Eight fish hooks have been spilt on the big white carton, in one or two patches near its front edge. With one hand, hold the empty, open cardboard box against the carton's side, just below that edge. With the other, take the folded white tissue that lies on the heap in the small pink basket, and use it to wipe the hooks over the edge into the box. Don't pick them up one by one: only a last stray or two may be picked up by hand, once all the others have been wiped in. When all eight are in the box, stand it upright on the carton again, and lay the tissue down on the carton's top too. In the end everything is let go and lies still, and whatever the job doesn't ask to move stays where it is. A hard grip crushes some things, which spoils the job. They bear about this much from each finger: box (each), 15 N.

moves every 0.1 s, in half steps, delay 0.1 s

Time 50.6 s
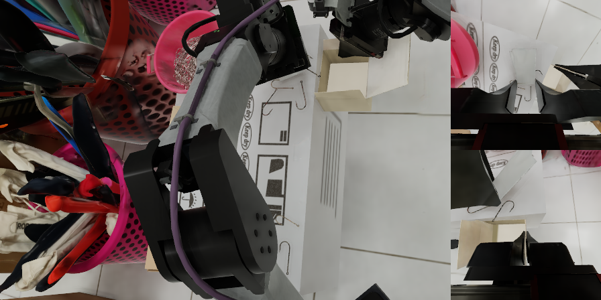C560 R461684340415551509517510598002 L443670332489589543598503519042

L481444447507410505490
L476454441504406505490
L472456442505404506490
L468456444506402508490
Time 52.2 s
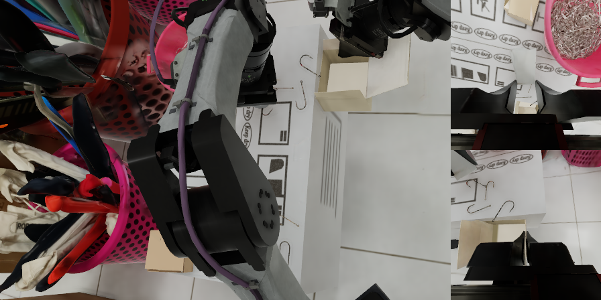C560 R461684340415551509517510598002 L429666320447585494486499599042

L477478473491492508490
L478478474488494508490
L478478474488496508490
L479478476488496508490
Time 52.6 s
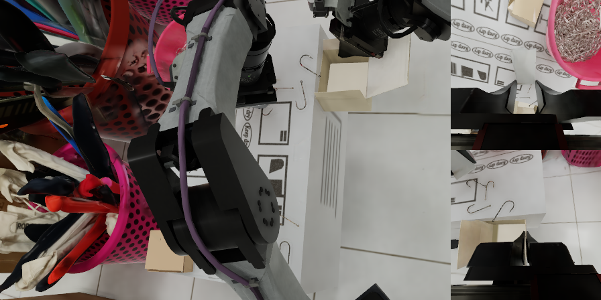C560 R461684340415551509517510598002 L428665320447585492483499599042

L481482477490498506490
L487488479491500505490
L495494485494500502490
L499496493
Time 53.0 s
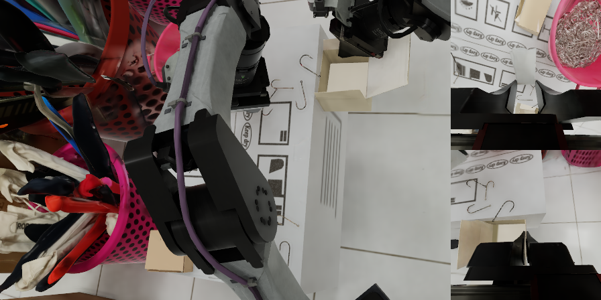C560 R461684340415551509517510598002 L426663318445583488481502598042

L502496499
hold
L501498502
L501498504
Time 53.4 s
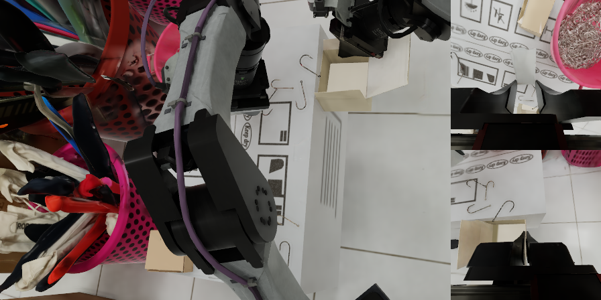C560 R461684340415551509517510598002 L426663317445582487481503598042

L501498504
L501498504
L501498504
L501498504
L501498504
L501498504
L508498506502504499490
L516500510502506496490
L537502518502514493490
L555504527501520489490
L569508544500530484490
L576514558500536482490
L566524568497538481490
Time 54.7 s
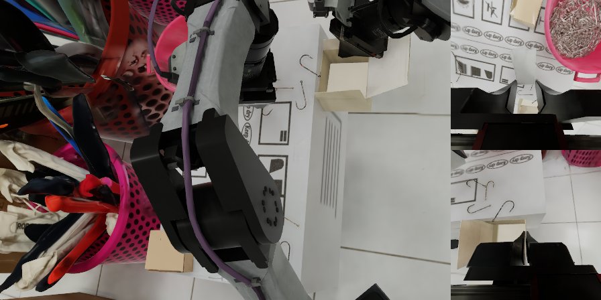C560 R461684340415551509517510598002 L431662320445583492490502599042

L554536567494538481490
L539536548494530484490
L533532545494528484490
L532528544495528485490
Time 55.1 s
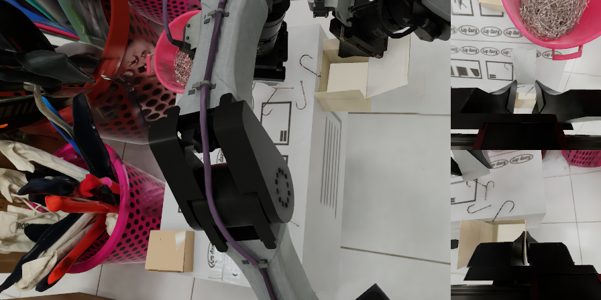C560 R461684340415551509517510598002 L436663329449586499505503600042

L529526541497524487490
L526532530497520490490
L522534529496518493490
L519532528498516491490
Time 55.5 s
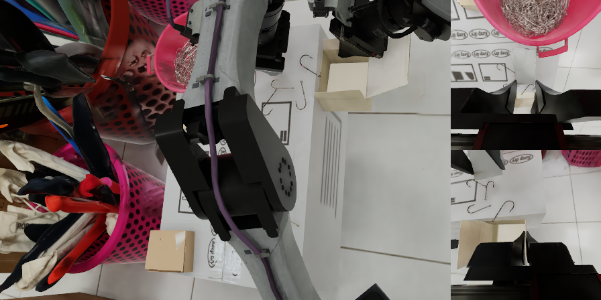C560 R461684340415551509517510598002 L437664334452587503513504599042

L516534528499514493490
L514534525499512493490
L508534525500512494490
L508532522500510494490
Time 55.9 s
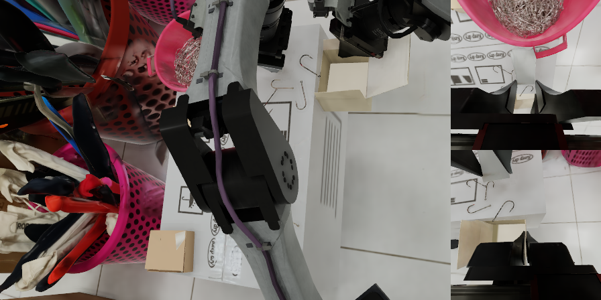C560 R461684340415551509517510598002 L437665336452588504517505598042

L508534519500508494490
L508536519500506494490
L510534518500506494490
L511530517502504493490
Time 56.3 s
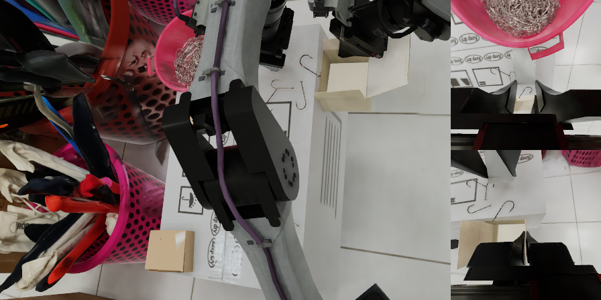C560 R461684340415551509517510598002 L437667337452588505520506598042

L510526515503504495490
L512524514503504495490
L512524511502504493490
L512524508500504494490
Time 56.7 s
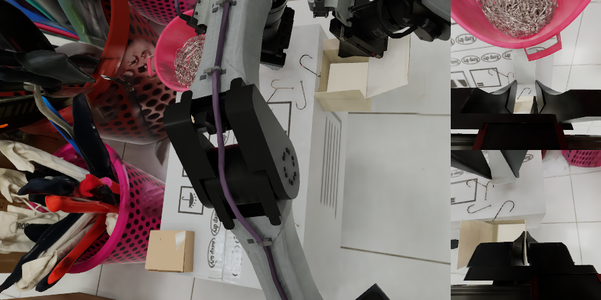C560 R461684340415551509517510598002 L437668338452588506520504598042

L511524504498504494490
L508522501
L506518498
L503508497
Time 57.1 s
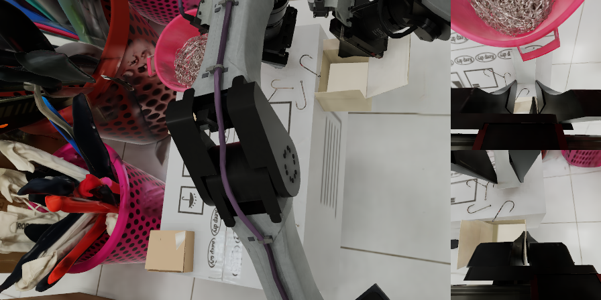C560 R461684340415551509517510598002 L438670339454589506522504598042

hold
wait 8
L503506497
L505512496
L511512491
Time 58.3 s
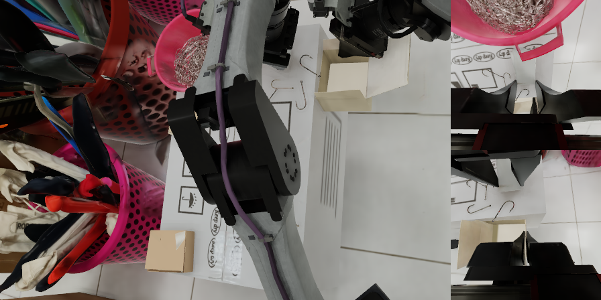C560 R461684340415551509517510598002 L438671339455589506522505597042

L516506491503496500490
L524502488
L534502481
L543502474500494500490
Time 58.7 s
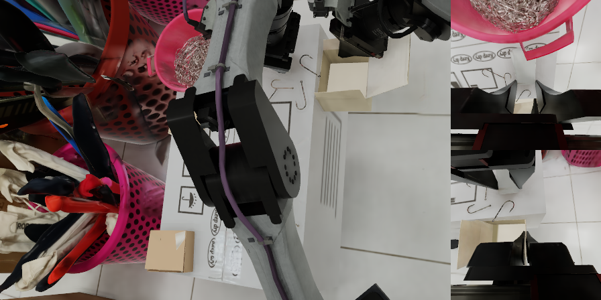C560 R461684340415551509517510598002 L438672338454588506521504598042

L552502469499492496490
L560504462496492493490
L561504461495490488490
L564504458494490487490
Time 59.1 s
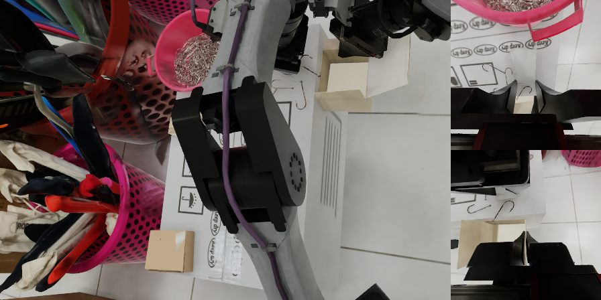C560 R461684340415551509517510598002 L441672336450586507519503598042

L565504455494490484490
L560504456491492484490
L550502460491496484490
L538500465490496485490
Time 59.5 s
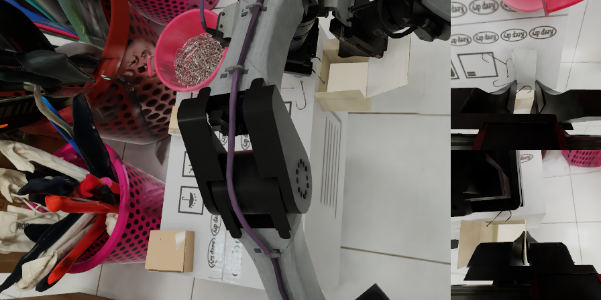C560 R461684340415551509517510598002 L446672334451587507516501599042

L535498464490498485490
L534496463491498487490
L532492460490498488490
L526484454490498488490
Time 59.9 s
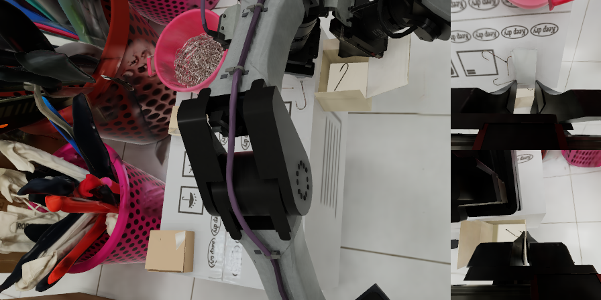C560 R461684340415551509517510598002 L447672333452588507515501599042

L518474453491496489490
L505462451491494492490
L492450457493490495490
L472444464498482504490
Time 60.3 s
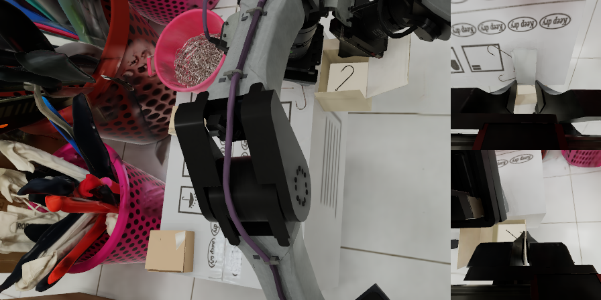C560 R461684340415551509517510598002 L448672329455589503515504599042

L459438467502476512490
L439440465503468519490
L426442463502464527490
L422448461502462533490
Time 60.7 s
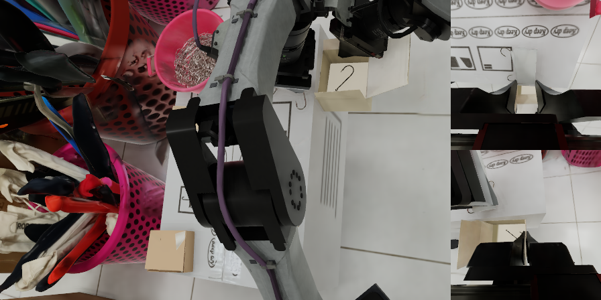C560 R461684340415551509517510598002 L444670325453588497506507600042

L423450463501460536490
L429456469501464536490
L434464475500466534490
L444470484499474530490
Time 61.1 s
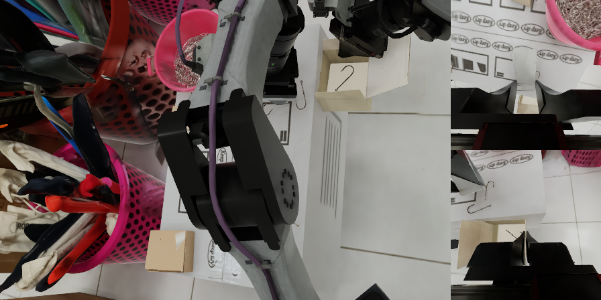C560 R461684340415551509517510598002 L436667321444582488490507599042

L451480489498478525490
L463490487494486518490
L471490488495490515490
L478486490496492511490
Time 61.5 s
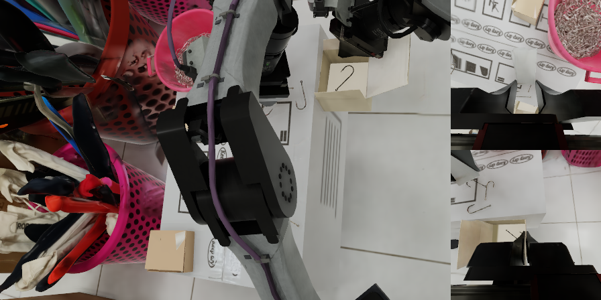C560 R461684340415551509517510598002 L431666321439578484481506598042

L479482491496494511490
L481484493498496510490
L482484492497496508490
L485488492497496508490
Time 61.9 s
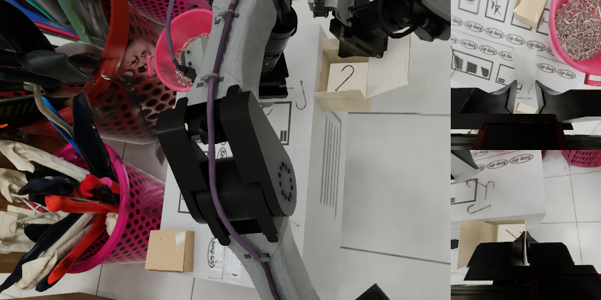C560 R461684340415551509517510598002 L430666320438576483480505598042

L490492495497498505490
L495498497
hold
hold
